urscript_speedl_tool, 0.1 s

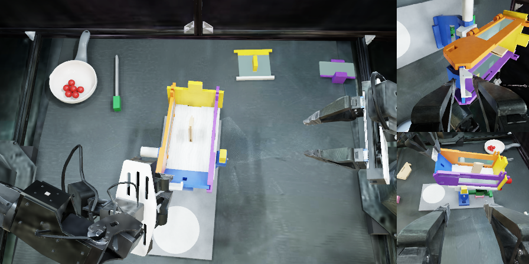R 173 563 197, -87 48 9, 11 0 99, 45. L -61 646 138, 30 79 54, 8 -59 81, 21. Camera 868, -1 94 35, 100 1 0

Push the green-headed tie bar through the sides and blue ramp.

speedl(in_tool([0.000, 0.000, 0.000, 0.00, 0.00, 0.00]), a=5) # right
rq_move(59) # right
speedl(in_tool([0.000, 0.000, 0.000, 0.02, -0.02, -0.01]), a=5) # left
rq_move(158) # left
